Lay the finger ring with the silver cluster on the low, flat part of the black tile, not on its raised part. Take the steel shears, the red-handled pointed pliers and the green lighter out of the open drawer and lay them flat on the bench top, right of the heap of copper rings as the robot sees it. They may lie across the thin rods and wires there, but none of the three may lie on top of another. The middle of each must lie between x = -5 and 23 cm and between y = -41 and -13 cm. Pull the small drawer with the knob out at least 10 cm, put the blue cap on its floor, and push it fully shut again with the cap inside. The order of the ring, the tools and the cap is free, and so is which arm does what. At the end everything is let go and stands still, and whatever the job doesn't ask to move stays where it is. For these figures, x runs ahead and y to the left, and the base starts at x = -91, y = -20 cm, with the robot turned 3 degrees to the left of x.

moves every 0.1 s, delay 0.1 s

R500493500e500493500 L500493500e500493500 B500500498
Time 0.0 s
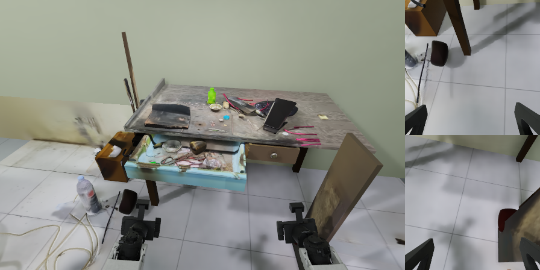C536 R585688359507559580599488500089e576659207 L441686362491559580599515500089e449659210 E500536

R499487499e500486500 L499484501e500486500
R499481499e500480500 L499477501e500480500
R499478499e500477500 L499475501e499477500
R499478499e501477500 L500475501e500477500
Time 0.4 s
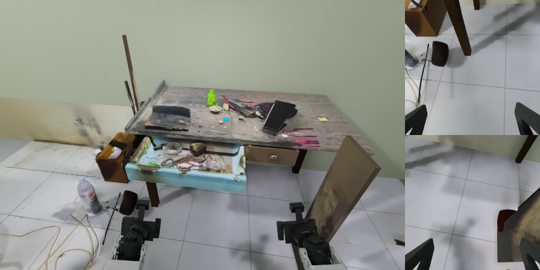C536 R586684363508559580599488499089e576656211 L442683367492560580599515499090e448655215 E500536

R499478499e501477500 L499475501e500477500
R500478500e500477500 L499475500e500477500
R500478500e500477500 L499475500e499477500
R499478499e500477500 L500475501e500477501
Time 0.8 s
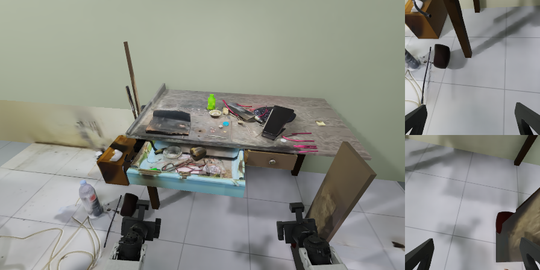C535 R587684363507559580599488500089e578655211 L443683366491560580599515500090e451655214 E500536

R500477500e500477500 L499475501e500477501
R500477499e500477500 L499475501e500476500
R500478499e500476500 L499475501e499476500
R499478500e500477500 L500475501e500477500
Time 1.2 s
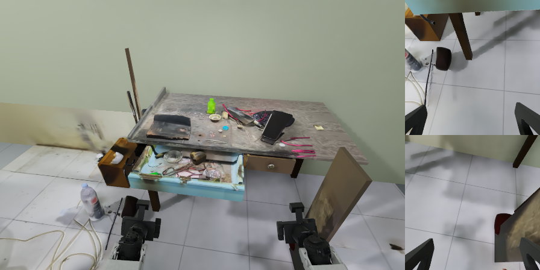C535 R587682363507559580599488500089e579654210 L443681364491560580599515500090e452654213 E500536

R499478499e500477500 L499474501e500477500
R500477499e500477500 L499475501e500477500
R500477499e500477500 L499475500e499477500
R499478500e500477500 L499475500e499477500
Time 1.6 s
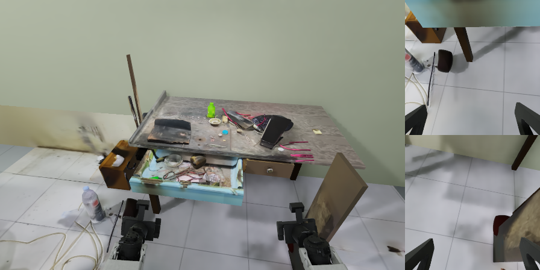C536 R583686364507559580599488500089e574658212 L439685366491560580599515500090e447658214 E500536

R499478500e501477500 L499475501e500477501
R500478499e501477500 L499475501e500477500
R500477500e500477500 L500475501e500477500
R500478499e500477500 L500475501e500476500
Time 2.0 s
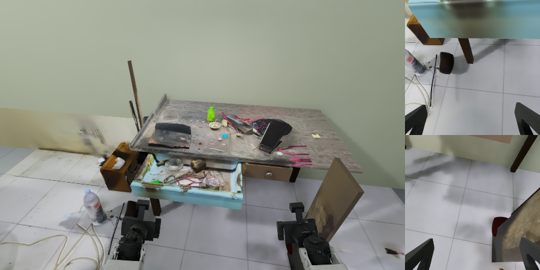C535 R591683361507559580599488500089e583655209 L447682363491560580599515500090e455655211 E500536

R500478499e500476499 L499475501e500476500
R499477500e500477500 L499474501e499477500
R499478499e500477500 L499474500e499477500
R500478499e500477500 L499475500e500477500
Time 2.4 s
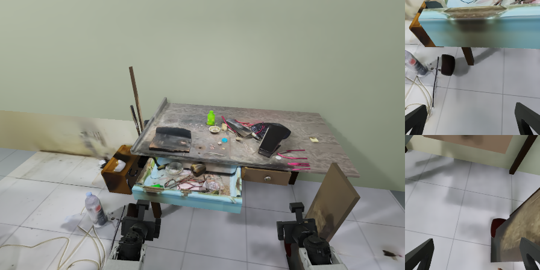C535 R587685365507559580599488500089e578657212 L443684367491560580599515500090e451657215 E500536

R500478500e500477500 L499475501e500477501
R499478499e500477500 L499475501e500477501
R500477499e500477500 L499475501e500477500
R500478500e500477500 L499475501e500477500
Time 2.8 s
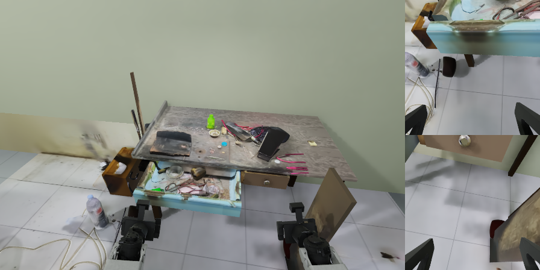C536 R586685363507559580599488500089e577657211 L442684366491560580599515499090e449657214 E500536

R499478500e500477500 L500475501e499477500
R499477499e500477500 L500475500e500477500
R500477499e501476500 L499476500e500476500
R500478500e501476500 L499475500e500476500
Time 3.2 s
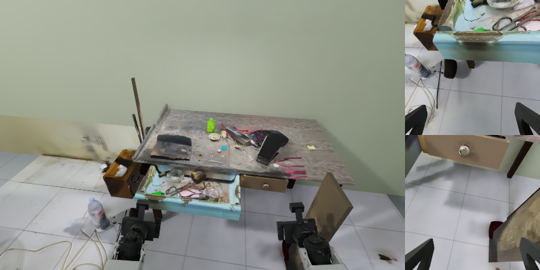C535 R586679365507559580599488501089e579651213 L442678366491560580599515500090e451651214 E500536

R500478499e500477500 L499475501e500477500
R499478499e500477500 L499476501e500477500
R499478500e500477500 L500476500e499477500
R500478499e500477500 L500476500e499477500
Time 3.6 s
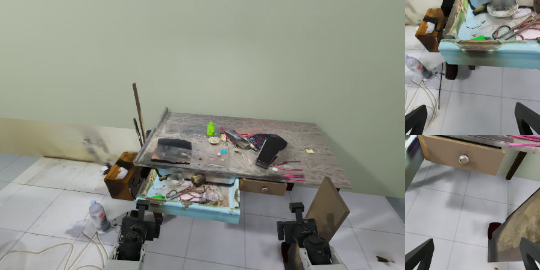C535 R587682363506559580599488501089e580654211 L443681364490560580599515501090e453654213 E500536

R500478499e500477500 L499475501e500477500
R500478500e500477500 L499476501e500477500
R500478499e500477500 L499476500e500477500
R499477499e500477500 L499475500e500477500
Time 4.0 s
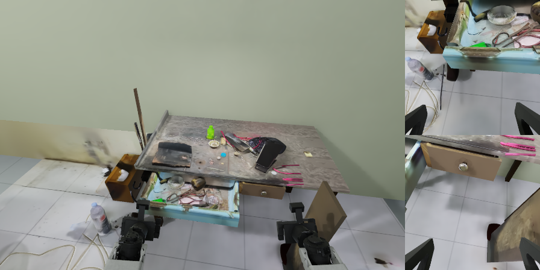C535 R589688360507559580599488500089e581659208 L445687362491560580599515500090e453659210 E500536

R499478499e500477500 L500475500e500477500
R500478499e501477500 L500475501e500477500
R500478499e501477500 L499475501e499477500
R500478499e500476500 L499476500e499476500
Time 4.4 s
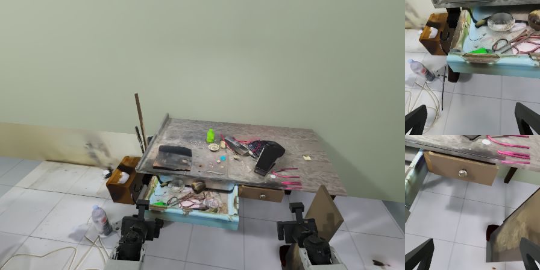C534 R589681369506559580599488502089e582653217 L445680369490560580599515501090e455653217 E500536

R499478500e500476500 L499476500e500476500
R499478499e500477500 L499476500e500477500
R500477499e500477500 L499475501e500477500
R500478500e500477500 L499476501e500477500
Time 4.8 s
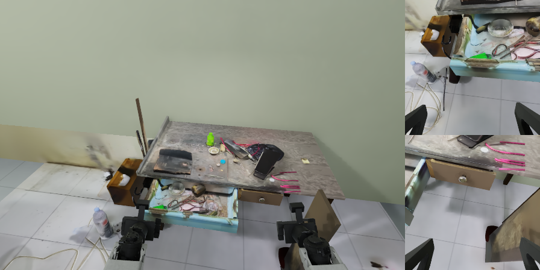C535 R584681363507559580599488500089e576652211 L441680365491560580599515500090e448652214 E500536

R499478499e500477500 L499476500e500477500
R499478499e500477500 L500476500e500477500
R500478499e500477500 L500476500e500477500
R500484499e500483500 L499481501e499483500
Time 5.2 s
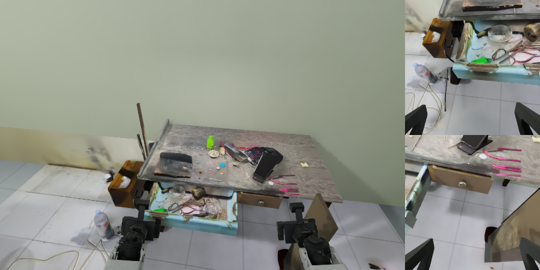C535 R589682363506559580599488501089e583654211 L445680364490560580599515501090e455654212 E500536

R499491499e500490500 L499489501e499490500
R499497500e501495500 L499495500e500495500
R500499499e501497500 L499497500e500497500
Re500497500 L499497500e500497500
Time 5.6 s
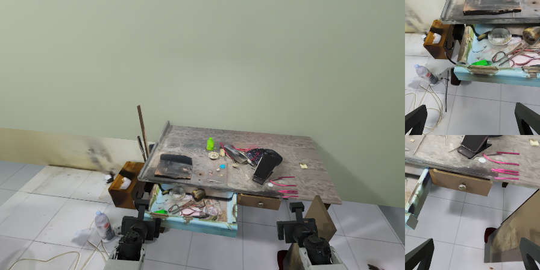C534 R583681367507559580599488500089e575653215 L440680369491560580599515500090e448653218 E500536

Re500497500 L499496500e500497500
L500497500
L500498500
L500498500
L500498500
L500498500
R500498500 L500498500
R500498500 L500497500
L500498500
L500498500
L500498500
R500498500 L500498500
L500498500
R500498500 L500498500
R500498500 L500498500 B505500500
R500498500 L500498500 B510500499
R500498500 L500498500 B515500498
R500498500 L500498500 B518500497
L500498500 B520500497
R500498500 L500498500 B520500497
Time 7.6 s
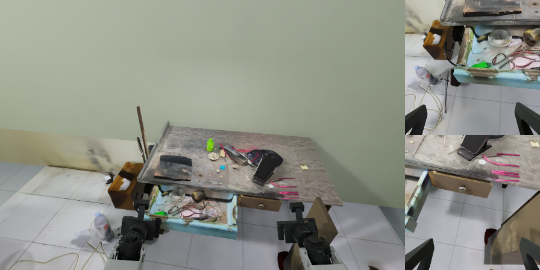C536 R589686364506559580599488501089e583658212 L446685364490560580599515501090e455658213 E500536

R500498500 L500498500 B520500497
R500498500 L500498500 B520500497
R500498500 L500498500 B520500497
R500498500 L500498500 B520500497
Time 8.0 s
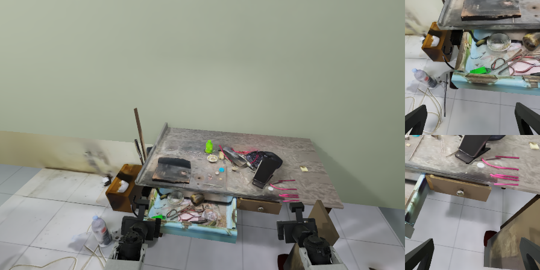C535 R584685363507559580599488500089e575657211 L440683366492560580599515499090e447657214 E500536

L500498500 B520500497
R500498500 L500498500 B520500497
R500498500 L500498500 B520500497
R500498500 L500498500 B520500497
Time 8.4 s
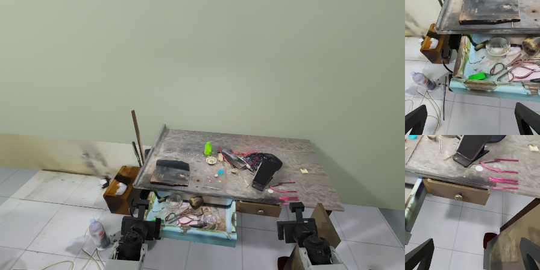C535 R585688362507559580599488500089e577660210 L442686365491560580599515500090e450660213 E500536

R500498500 L500498500 B520500497
R500498500 L500498500 B520500497
R500498500 L500498500 B520500497
R500498501 L500498500 B520500497
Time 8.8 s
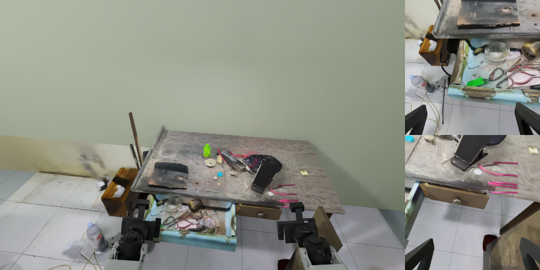C535 R586685363507559580599488500089e577657211 L442684365491560580599515500090e450657213 E500536

L500498500 B520500497
R500497500 L500498500 B520499497
R500498500 L500498500 B520499497
L500498500 B520499497
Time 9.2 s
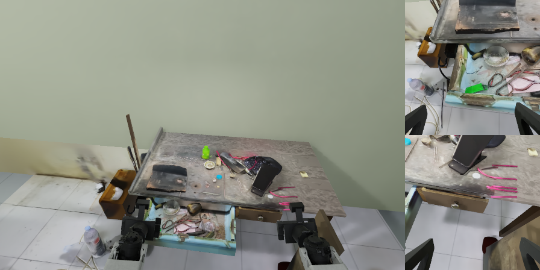C535 R585685361507559580599488500089e576657209 L442684364491560580599515500090e449657212 E500536

L500498500 B520499497
R500498500 L500498500 B521499497
R500498500 L500498500 B521499497
R500498500 L500498500 B521499497
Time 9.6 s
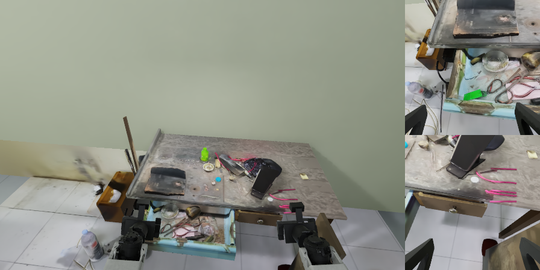C535 R587684364507559580599488500089e579656212 L443683366491560580599515500090e451656214 E500536

R500498500 L500498501 B520499497
R500498500 L500498500 B520499497
R500498500 L500497500 B520499497
R500498500 L500498500 B520499497
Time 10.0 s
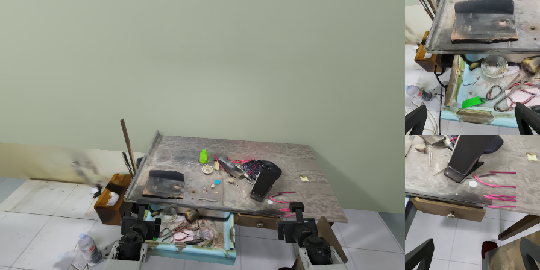C535 R587682365508559580599488499089e578654213 L444681368492560580599515499090e451654217 E500536

R500498500 L500498500 B520499497
R500498500 B520499497
R500498500 B520499497
R500498500 L500498500 B520499497
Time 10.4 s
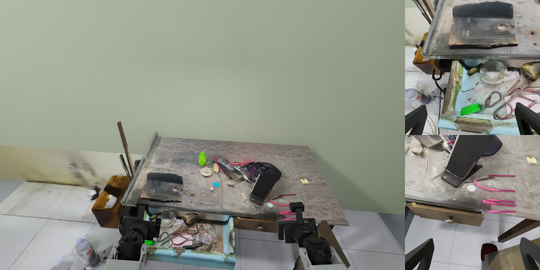C535 R587678365506559581599488502089e582650212 L444677364490560580599515501090e454650213 E500536

R500498500 L500498500 B520499497
R500498500 B520499497
R500498500 L500498500 B520499497
R500498500 L500498500 B520499496
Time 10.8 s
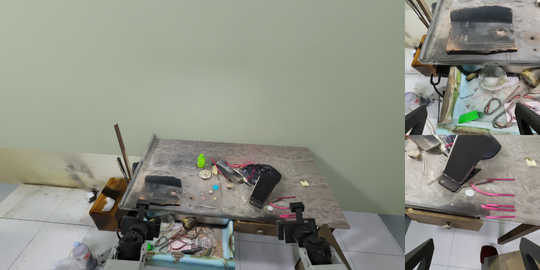C535 R587684361507559580599488500089e578656209 L443683364491560580599515500090e450656212 E500536

R500498500 L500498500 B521499496
R500498500 L500498500 B521499497
R500498500 L500498500 B521499497
R500498500 L500498501 B520499497
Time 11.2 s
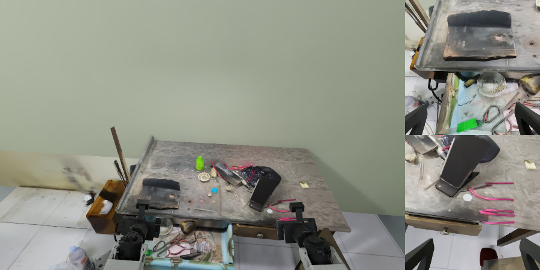C535 R585683368507559580599488500089e577655215 L442682370491560580599515500090e450655218 E500536

R500498500 L500498500 B520499497
R500498500 L500497500 B520499497
R500498500 L500498500 B520499497
R500498500 L500498500 B520499497
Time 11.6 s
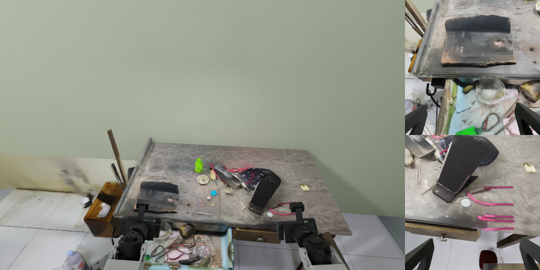C535 R588687361507559580599488499089e579659209 L445686364492560580599515499090e452659212 E500536

R500498500 L500498500 B520499497
R500498500 L500498500 B520499497
R500498500 L500498500 B520499497
R500498500 L499498500 B520499497
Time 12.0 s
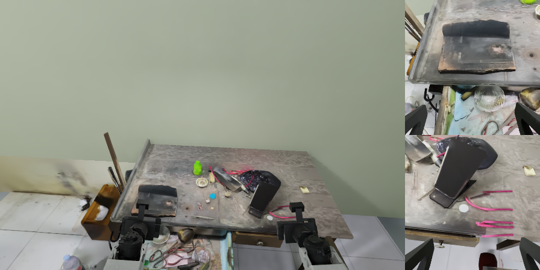C535 R586682364507559580599488500089e577654211 L442681366491560580599515500090e449654214 E500536

R500498500 L500498500 B521499497
R500498500 L500498500 B521499497
R500498500 B521499497
R500498500 L500498500 B520499497
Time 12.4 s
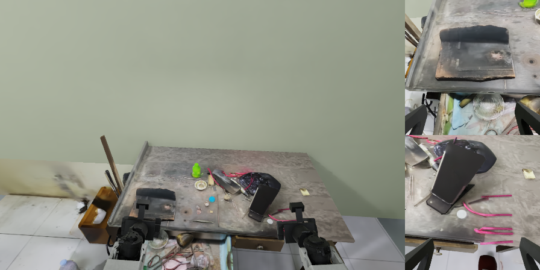C535 R587684364506559580599488501089e580656211 L444683365491560580599515501090e453656213 E500536

R500498500 L500498500 B520499497
R500498500 L500498500 B520499497
R500498500 L500498500 B520499497
R500498500 L500498500 B520499497
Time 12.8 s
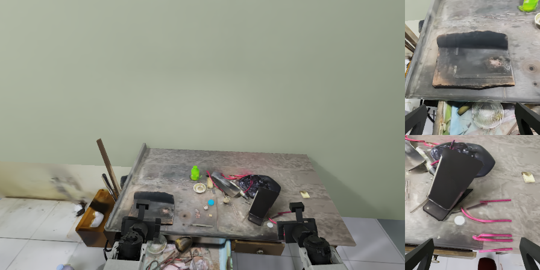C535 R591683361507559580599488500089e583655209 L448682363491560580599515500090e456655211 E500536

R500498500 L500498500 B520499497
R500498500 B520499497
R500498500 L500498500 B520499497
R500498500 L500498500 B520499497
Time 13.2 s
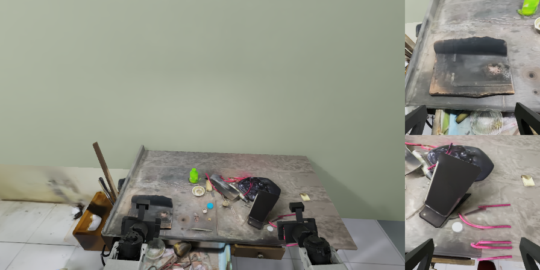C535 R588689361507559580599488500089e580661209 L444688363491560580599515500090e453661211 E500536

R500498500 L500498500 B520499497
R500498500 L500498500 B521499497
R500498500 L500498500 B521499497
R500498500 L500498500 B521499497
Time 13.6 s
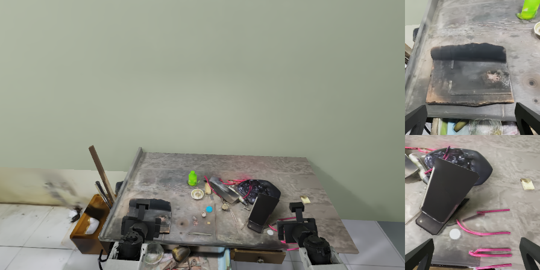C535 R585684365507559580599488500089e577656212 L441683367491560580599515500090e449656215 E500536

R500498500 L500498500 B520499497
R500498500 L500498500 B520499497
R500498500 L500498500 B520499497
R500498500 L500498500 B520499497
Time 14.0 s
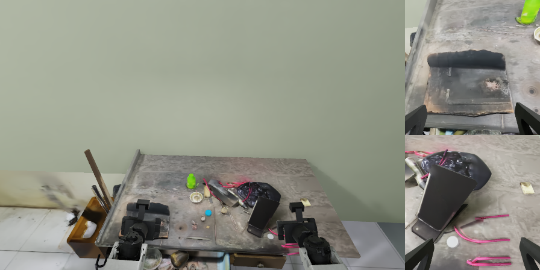C535 R584684362508559580599488499089e575656210 L441682366492560580599515499090e447656214 E500536

R500498500 L500498500 B520499497
R500498500 L500498500 B520499497
R500498500 L500498500 B520499497
R500498500 L500498500 B520499497
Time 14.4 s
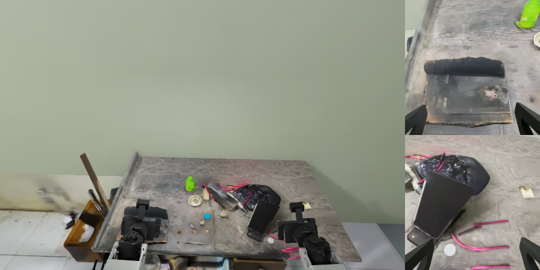C535 R589685366506559580599488501089e582657213 L445684366490560580599515501090e455657214 E500536

R500498500 L500498500 B521499497
R500498500 L500498500 B521499497
R500498500 L500498500 B521499497
R500498500 L500498500 B520499497
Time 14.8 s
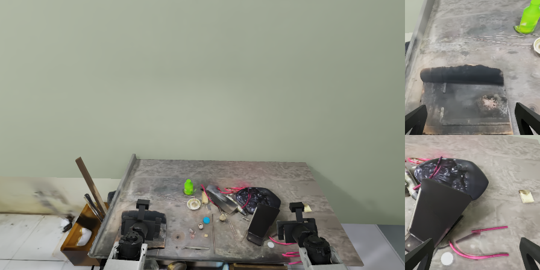C535 R588680365507559580599488500089e580652213 L444679367491560580599515500090e452652215 E500536

R500498500 L500498500 B520499497
R500497500 L500498500 B520499497
R500498500 L500498500 B520499497
L500498500 B520499497
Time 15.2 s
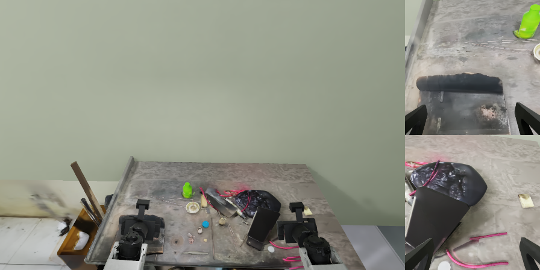C535 R587689363508559580599488499089e578661211 L443688367492560580599515499089e450661215 E500536

L500498500 B520499497
R500498500 L500498500 B520499497
R500497500 B520499497
R500498500 L500498500 B521499497
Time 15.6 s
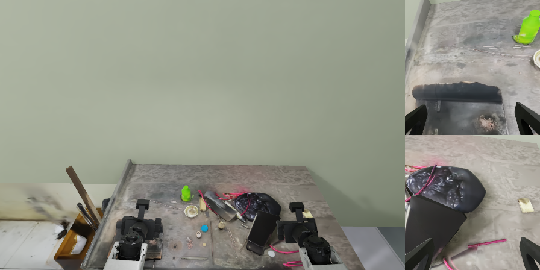C535 R585683365508559580599488499089e576655213 L441682368492560580599515499089e448655216 E500536

L500498500 B521499497
R500498500 L500498500 B516499498
R500497500 L500498500 B510499499
R500498500 L500498500 B506499499
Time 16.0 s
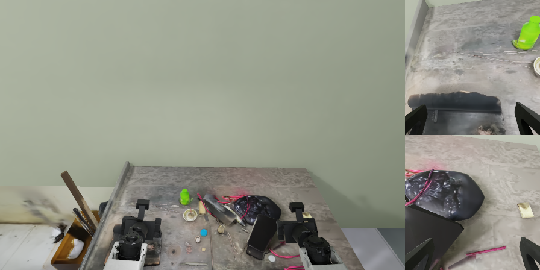C535 R586683364507559580599488500089e579655212 L443682366491560580599515500089e451655214 E500536

L500498500
L500498500
R500498500 L500498500
R500498500 L500498500 E499653
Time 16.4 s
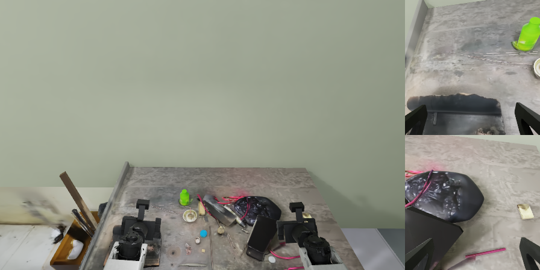C534 R586680366508559580599488498089e575652214 L442679371493560580599515498089e448652219 E500543

R500498500 L500498500 E499653
R500498500 L500498500 E500608
R500498500 L500498500 E500533
R500498500 L500498500
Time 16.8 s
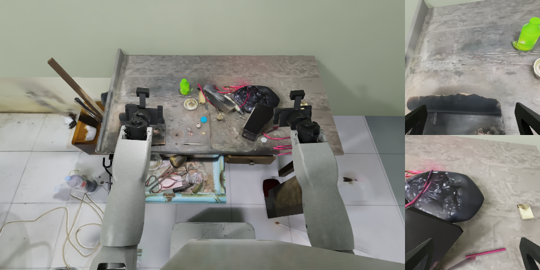C566 R584675358507559580599488500089e576647205 L441674360491560580599515500089e448647208 E500566

R500497500 L500498500
R496503490 L503499500498505500500
R492509480499500501500 L507501500497510500500
R484521460497500502500 L509503500495518502500
R477529446495501503500 L509503501493523503500
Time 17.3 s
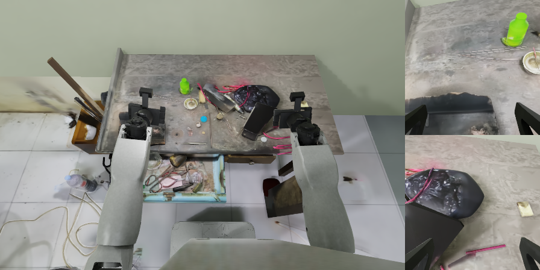C566 R583677352507559580599488500089e574646199 L446675359503563578598513486089e441645210 E500566

R471537439494501504500 L509504501492527504500
R469538440495500504500 L510504502491529505500e432476526
R471540444496500503460 L512505502491532506460e434471533
R473542446496501503460 L514505502491534507460e437467539
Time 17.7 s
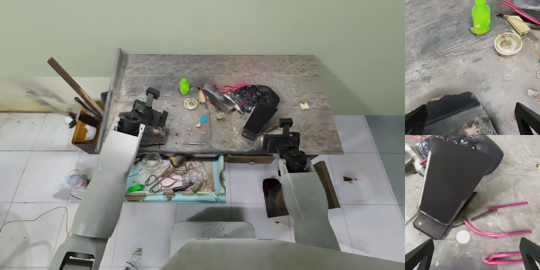C566 R571692330504564576600493500074e568644182 L453679358526571566587512452074e422640216 E500566

R473546451495501504474 L512505503491534509469e443465545
R472550454495501504495e491489473 L510504504492534510489e452464549
R475545461496501503500e496491480 L507502506493533510500e463465550
R479539466496500503500 L507500507494532510500e475468549
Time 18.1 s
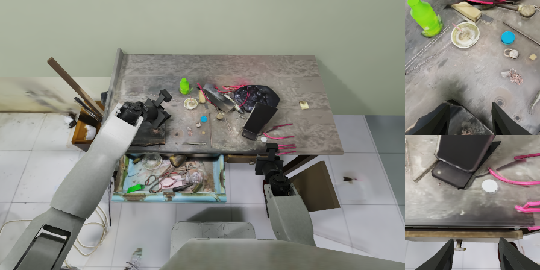C566 R559710313502568573600498499047e563641171 L461683357543580542558511420042e407631230 E500566

R487527476497501502500 L510501507495532510500e485472548
R492519483 L513502506496533510500e493475547
R493508492e506497498 L515502507497533511500e500477548
R497501497e511498500 L516501507497533511500e507478548
